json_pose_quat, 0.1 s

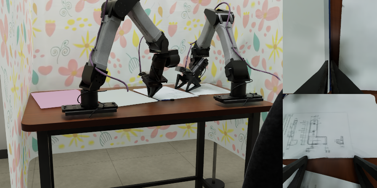R 327 -199 13, -14 69 -71, 98 19 0, 90. L 188 16 21, 36 10 -93, 25 -97 -1, 5. Camera -1090 428 299, 94 -27 -20, -28 -96 0
{"right": {"position": [0.327, -0.199, 0.013], "rotation": [0.295, -0.588, -0.713, -0.242], "gripper": 0.090}, "left": {"position": [0.188, 0.016, 0.021], "rotation": [0.028, -0.974, -0.121, -0.190], "gripper": 0.005}}

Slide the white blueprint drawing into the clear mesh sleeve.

{"right": {"position": [0.325, -0.201, 0.009], "rotation": [0.288, -0.590, -0.719, -0.228]}, "left": {"gripper": 0.000}}
